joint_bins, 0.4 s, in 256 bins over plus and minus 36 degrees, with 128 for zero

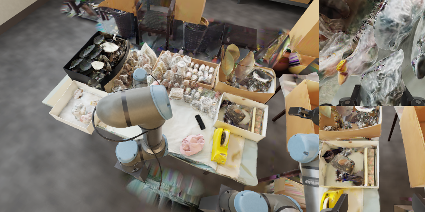R joints -72 -54 -110 -79 82 14, 376 -362 434, 48 0 -88, 3 -100 2, 87. L joints -54 -92 -138 -26 97 6, 408 471 70, 16 24 -96, 51 -85 -13, 54. Camera -156 59 1067, 47 20 -86, 40 -92 0

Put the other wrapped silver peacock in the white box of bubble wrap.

128 128 128 128 128 128 254 128 148 137 99 128 128 41
